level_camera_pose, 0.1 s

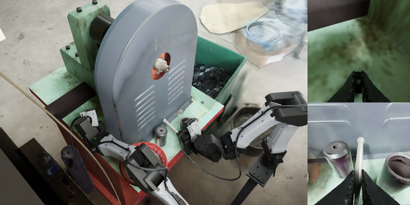R 109 911 571, -64 36 68, 74 4 67, 12. L -273 972 662, -20 56 81, 96 -6 28, 11. Camera 1006, 0 78 63, 100 0 0
R527728393436536568574504567012 L432743415480556581596494528011

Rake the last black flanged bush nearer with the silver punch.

R536714393439546565572499569000 L425729401472550582594497534000
